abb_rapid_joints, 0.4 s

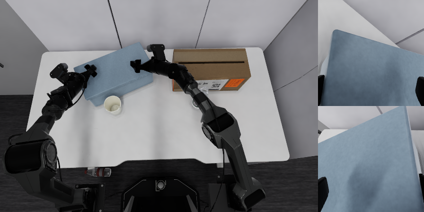R joints 29 145 -126 42 29 -14, 557 81 139, 53 67 -51, 41 -74 -53, 100. L joints 7 107 -63 -93 10 58, 500 328 141, 78 -7 -63, 35 -78 52, 100. Camera 70 18 892, 34 -1 -94, -2 -100 1
T_ROB_R: MoveAbsJ [29.4,145.2,-126.4,42.2,29.1,-13.6], vmax, fine, tool0;
T_ROB_R: g_MoveTo 99.8;
T_ROB_L: MoveAbsJ [7.3,107.1,-63.2,-92.9,10.4,58.3], vmax, fine, tool0;
T_ROB_L: g_MoveTo 99.8;

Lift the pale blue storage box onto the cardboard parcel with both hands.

T_ROB_R: MoveAbsJ [31.4,144.8,-130.5,38.8,32.5,-7.8], vmax, fine, tool0;
T_ROB_L: MoveAbsJ [5.6,105.6,-65.5,-77.7,13.3,41.1], vmax, fine, tool0;
